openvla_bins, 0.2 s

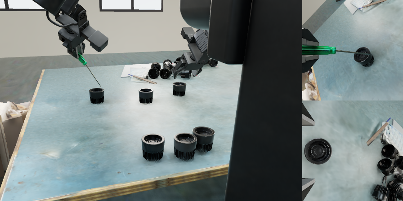R 138 -106 1096, -26 51 82, 92 -12 37, 87. L -263 -172 915, -14 44 89, -57 69 -44, 17. Camera 371, 1 -94 -34

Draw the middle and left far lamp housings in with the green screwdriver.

128 128 128 128 128 128 210 133 139 111 134 121 117 0
